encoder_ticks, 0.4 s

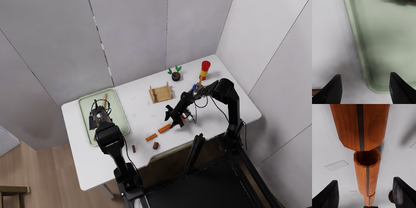R joints 34 111 -50 56 32 67, 229 -34 47, -8 49 -87, -99 -15 0, 53. L joints 4 97 -55 -6 53 -72, 287 312 103, -1 -9 -100, 98 -18 0, 47. Camera -333 279 1292, 49 -20 -85, -38 -92 -1
2434,3309,1475,2680,2417,2811,53,2096,3155,1420,1977,2655,1231,47

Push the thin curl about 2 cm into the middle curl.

2470,3376,1470,2783,2368,2720,48,2041,3154,1444,1970,2624,1389,46
